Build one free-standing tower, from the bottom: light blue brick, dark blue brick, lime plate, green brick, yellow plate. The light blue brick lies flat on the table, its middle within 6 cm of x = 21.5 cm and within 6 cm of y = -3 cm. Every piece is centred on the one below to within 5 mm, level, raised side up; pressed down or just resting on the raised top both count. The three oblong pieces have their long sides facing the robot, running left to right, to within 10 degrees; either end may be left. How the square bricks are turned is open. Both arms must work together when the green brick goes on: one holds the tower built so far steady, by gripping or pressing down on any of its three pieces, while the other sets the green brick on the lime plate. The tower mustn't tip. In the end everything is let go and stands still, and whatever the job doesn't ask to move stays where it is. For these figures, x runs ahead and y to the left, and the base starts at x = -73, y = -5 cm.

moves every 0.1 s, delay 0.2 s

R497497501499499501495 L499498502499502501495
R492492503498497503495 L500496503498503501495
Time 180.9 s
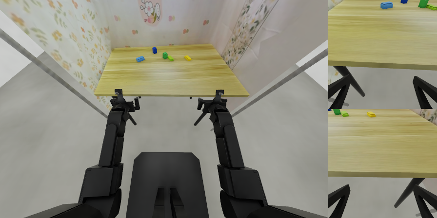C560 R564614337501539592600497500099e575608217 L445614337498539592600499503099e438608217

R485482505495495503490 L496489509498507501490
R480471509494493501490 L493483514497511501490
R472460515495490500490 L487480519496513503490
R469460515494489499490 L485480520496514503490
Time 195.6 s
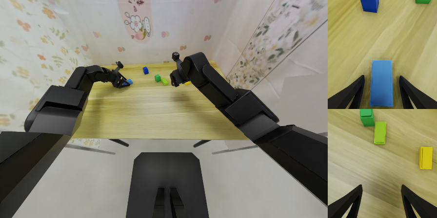C560 R518594347478590538586500550060e590577287 L438615370554574539558500419051e404570279

L499500500500500500490
L500500500500500500490
L499500500500500500490
L499500500500500500490
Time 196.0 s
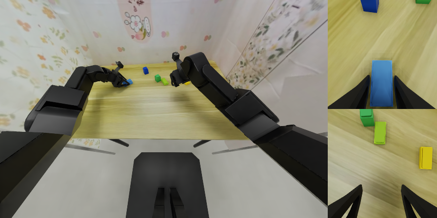C560 R518594347478590538586500550060e590577287 L438615370554574539558500419034e404570279

L499500500500500500490
L500500500500500500495
L499500500500500500495
L500495500500500500495
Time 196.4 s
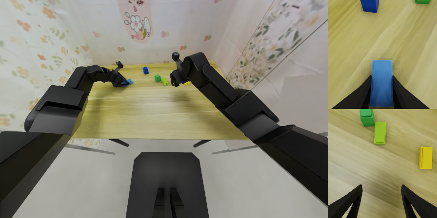C560 R518594347478590538586500550060e590577287 L438615370554574539558500419030e404570279

L499491500500500500505
L510485496501504500500
L520481492501508499500
L530485489502511499500
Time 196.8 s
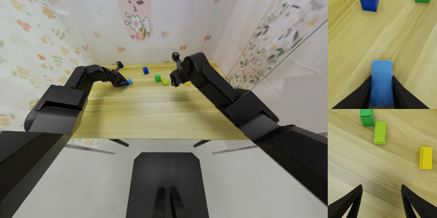C560 R518594347478590538586500550060e590577287 L439614369554576536557499418030e404570279

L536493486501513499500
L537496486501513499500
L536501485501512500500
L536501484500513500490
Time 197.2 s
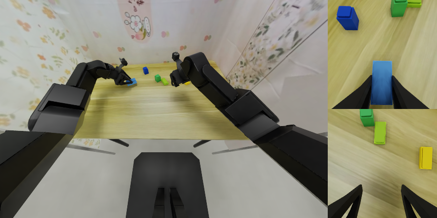C560 R518594347478590538586500550060e590577287 L451609365560574529543500410024e406570280

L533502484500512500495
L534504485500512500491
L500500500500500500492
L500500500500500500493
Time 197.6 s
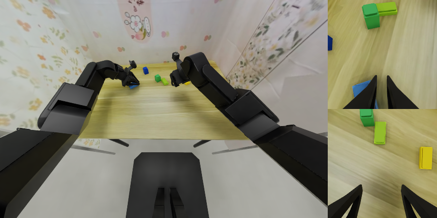C560 R518594347478590538586500550060e590577287 L463609360564575519528501404014e409572282

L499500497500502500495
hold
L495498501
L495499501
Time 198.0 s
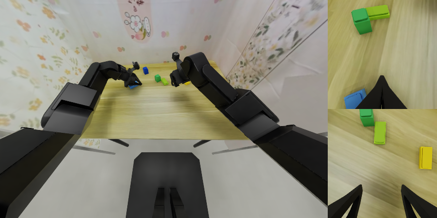C560 R518594347478590538586500550060e590577287 L464609359564575518526500404000e411572283

L496499501
L497499500
L498499500
L496498501500498500540
L494498501500496500540
L486496500500493500540
L479494499500491500529
L470496497500487501516
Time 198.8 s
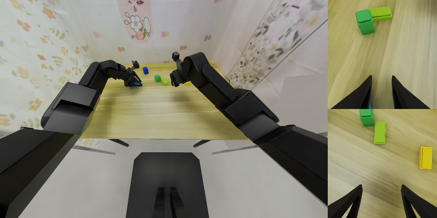C560 R518594347478590538586500550060e590577287 L464607361564574521531500405044e409572281

L471496497500486500506
L479497495500491500500
L484497497500493500500
L484497498500492500500
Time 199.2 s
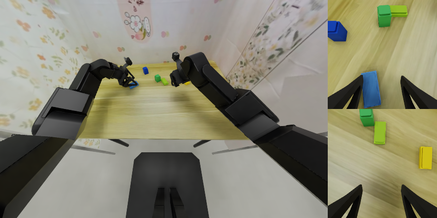C560 R518594347478590538586500550060e590577287 L454605362559574531547500412059e405574276

L483499496500493500500
L485501495500494501500
L488501496500495501500
L490501496500496500500
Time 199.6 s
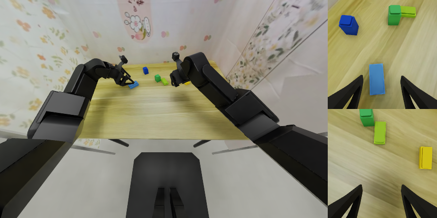C560 R518594347478590538586500550060e590577287 L449603363556574537555500417059e403575273

L488502497499495500500
L487503496499495501500
L491505496499497501500
L494507497
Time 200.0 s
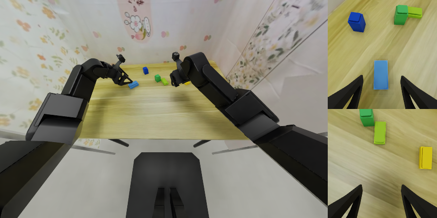C560 R518594347478590538586500550060e590577287 L447602363554574541560500420059e402576271

L495506497
L496506497
L496505497
L496506496
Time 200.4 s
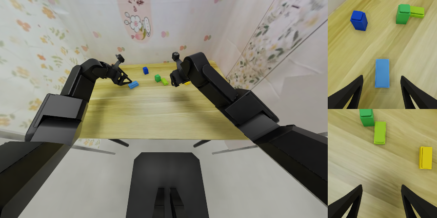C560 R518594347478590538586500550060e590577287 L446602363554574541560501420059e402576271

L496505496
L496506496
L496505497
L496502498
L497500499
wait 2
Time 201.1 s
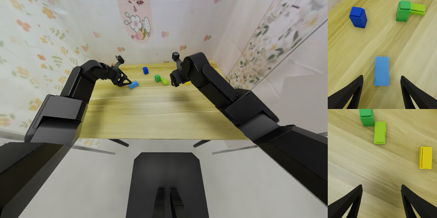C560 R518594347478590538586500550060e590577287 L445603362553574541561500421059e402576270

hold
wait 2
L502504502
L503507504
L506514506
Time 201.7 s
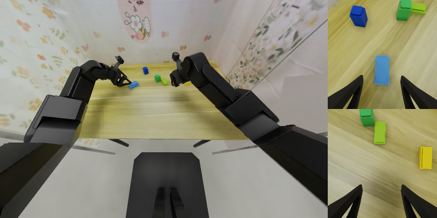C560 R518594347478590538586500550060e590577287 L445603362553574541561501421059e402576270

L510519507
L513519507
L518518506
L518513505
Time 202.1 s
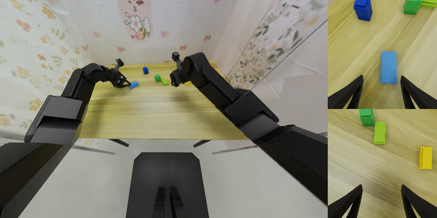C560 R518594347478590538586500550060e590577287 L443610364551575543563501422059e402576270

L514509505
L513504505
L513501504
L514498504501501499495
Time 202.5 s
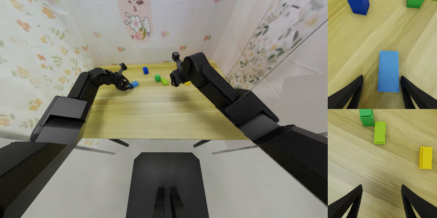C560 R518594347478590538586500550060e590577287 L444615365551575542563500422059e404577271

L513497504501501499495
L513498503501502499490
L513498503501502499490
L512498503501502499490
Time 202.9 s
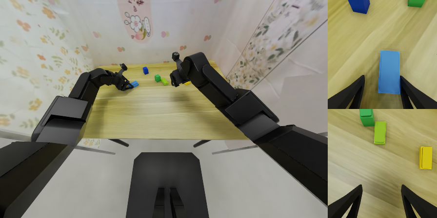C560 R518594347478590538586500550060e590577287 L444615365551575542563500423051e405578272

L510497503501502499490
L504497502501501500490
L501497502501500500490
L501500501500500500490
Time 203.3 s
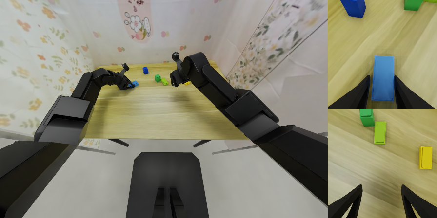C560 R518594347478590538586500550060e590577287 L447615365552574542562500422033e406578272

L501500500500500500490
L501499500500500500490
L501500500500500500495
L501500500500500500495
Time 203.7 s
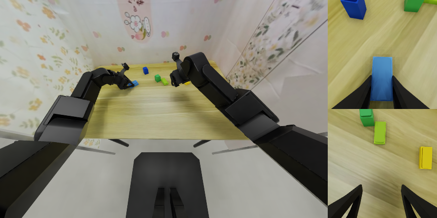C560 R518594347478590538586500550060e590577287 L447615366552574542562500422030e406578272

L501495500500500500495
L500491500500500500505
L509485497500505499500
L516481494501509499500
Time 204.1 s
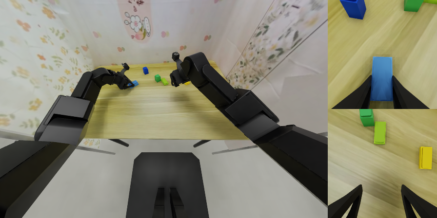C560 R518594347478590538586500550060e590577287 L448614365552575541562500421030e406578273

L526484492502513500500
L534491488501517500500
L525497491500511500500
L523498493500510500500
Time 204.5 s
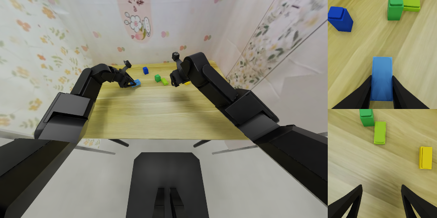C560 R518594347478590538586500550060e590577287 L457609361559574531547500412030e407576275

L525499488500514500500
L532499489500516500500
L532501490500515500500
L526503491499513500500
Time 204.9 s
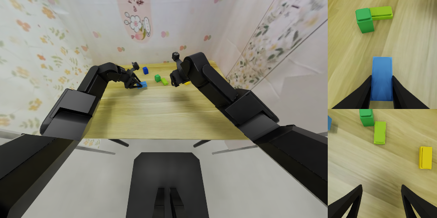C560 R518595345478590538586500550060e589579285 L467610355564574520529501404030e410577277

L522504492499511500500
L519505493499509500500
L517505494499508500500
L510505497499505500500e500490508
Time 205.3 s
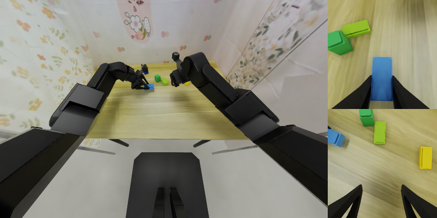C560 R518595345478590538586500550060e589579285 L478611351567574508511501401030e415575283

L507505498499503500500e498489508
L500507497500504503500
L499507498500503501500
L498505500
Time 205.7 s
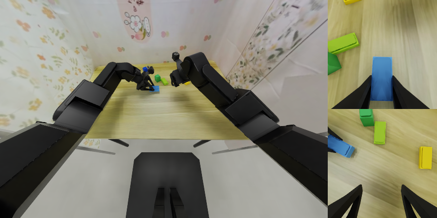C560 R518595345478590538586500550060e589579285 L484612349567574503503501400030e417573286

L499504501e496493503
L501504500e496492504
L494509499500501503500
L492506501
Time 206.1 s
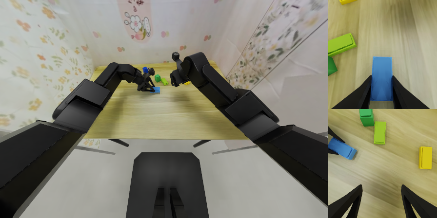C560 R518594347478590538586500550060e590577287 L487613351568573501501500400030e418571289

L493504502
L493504502
L493503501e493492502
L493502501e493492502
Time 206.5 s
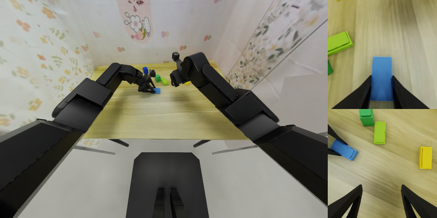C560 R518595345478590538586500550060e589579285 L485616349567574501500501400030e417571288

L490502500
L487502501
L488502501
L488502501
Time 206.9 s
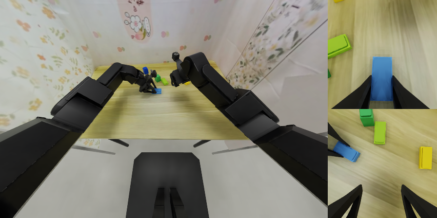C560 R518594347478590538586500550060e590577287 L488615351568573500499501400030e418568290

L491502501
L495502500
L498502499
L499501500
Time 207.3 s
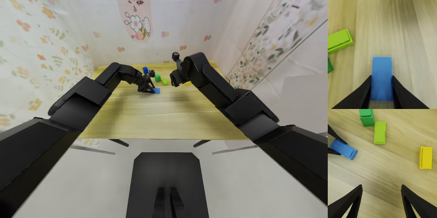C560 R518594347478590538586500550060e590577287 L485615351568574501501501400030e417568290

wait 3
L496497499500500500522
L492492499500500500522
L486485504500496500514
L484480508501492501500
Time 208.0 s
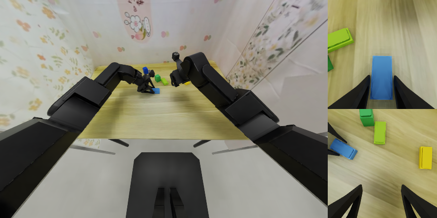C560 R518594347478590538586500550060e590577287 L483614351567574501502500400050e415567289

L487481512502487501500e481494491
L491484513501483500500e484499489
L494489510501484501500
L499492509501483500500
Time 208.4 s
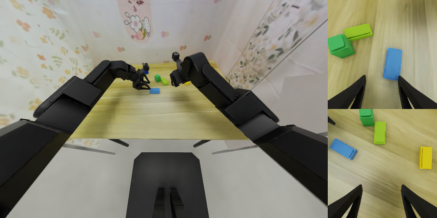C560 R518594347478590538586500550060e590577287 L476607357564575515523500403051e409566286

L501494509500482499500
L501491511501483499500
L501490512501483499500
L503491512501482499500
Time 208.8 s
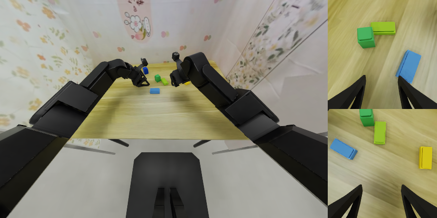C560 R518594347478590538586500550060e590577287 L474605363556577532549500413051e407569282

L506493511500482498500
L511494510500484497500
L516493511501484497500
L514493512501483498500
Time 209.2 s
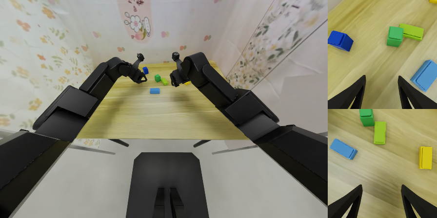C560 R518594347478590538586500550060e590577287 L469604369542578547573502431051e409573280

L513494511500484497500
L513494512500484497500
L512495513500482498500
L513495512500483497500
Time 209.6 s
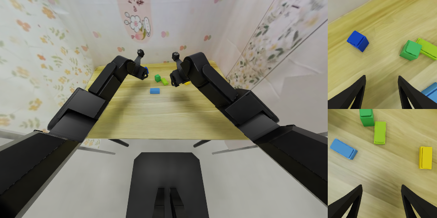C560 R518594347478590538586500550060e590577287 L468602376526578557589503455051e415577282

L514494513500483497500
L510494515500482497500
L510494516499482497500
L508491518499482498500
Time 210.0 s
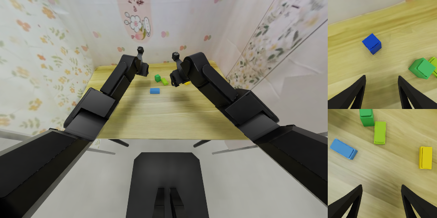C560 R518594347478590538586500550060e590577287 L468602380510578562598502481051e424579285

L510491519500482497500
L509494518500482497500e537495517
L509496517499482498500
L509497516498482497500
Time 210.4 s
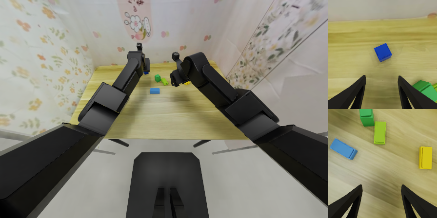C560 R518594347478590538586500550060e590577287 L466599387492578562599503510051e435578291

L510496511499490498500
L509497510499491498509
L505500509499489498509
L510498511499490498505
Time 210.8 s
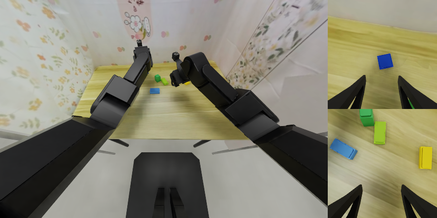C560 R518594347478590538586500550060e590577287 L465599391480579558595502531054e444574296

L511496510500492498500
L510498508499493498500
L508500506499494498500
L509500505500497498500
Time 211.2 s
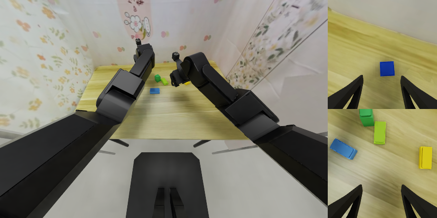C560 R518595345478590538586500550060e589579285 L464600392473579555590501543059e449572298

L511501505500498498500
L511501503e508492505
L513499502
L510495502
